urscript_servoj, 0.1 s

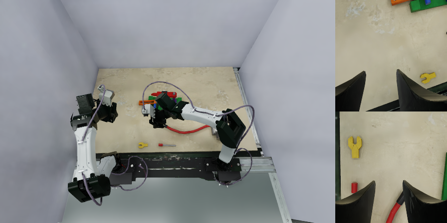R joints 54 103 75 -23 -27 -28, 220 88 124, -3 73 -69, 100 2 -2, 41. L joints 14 53 57 -53 24 25, 239 305 217, 68 -25 -69, -34 -94 0, 47. Camera -163 8 966, 48 0 -88, -1 -100 -1
servoj([0.9342, 1.7955, 1.3012, -0.3956, -0.4687, -0.4939]) # right
rq_move(135) # right
servoj([0.2367, 0.9205, 0.9917, -0.9215, 0.4160, 0.4277]) # left
rq_move(118) # left

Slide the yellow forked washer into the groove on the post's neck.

servoj([1.0321, 1.7766, 1.2327, -0.2688, -0.3779, -0.4025]) # right
rq_move(119) # left
